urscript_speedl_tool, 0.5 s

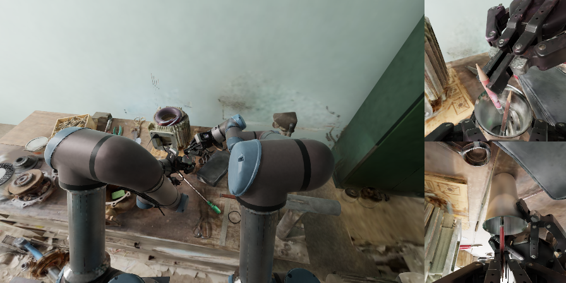R -131 751 631, -83 55 -10, 12 0 -99, 6. L -122 828 627, 53 58 62, 76 0 -65, 66. Camera 905, 0 73 68, 100 0 0

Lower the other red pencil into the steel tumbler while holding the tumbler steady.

speedl(in_tool([0.022, 0.000, 0.016, 0.00, 0.00, 0.00]), a=5) # right
rq_move(249) # right
speedl(in_tool([0.000, 0.000, 0.000, 0.00, 0.00, 0.00]), a=5) # left
rq_move(178) # left
